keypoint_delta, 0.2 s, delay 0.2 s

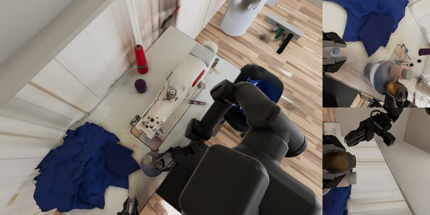R -9 826 -49, -88 -24 -41, -42 0 91, 40. L -129 837 -204, 0 77 64, 100 -1 0, 20. Camera 951, 0 97 26, 100 0 0

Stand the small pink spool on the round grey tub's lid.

R500500499504499489494500512 L500500500487501500513500500
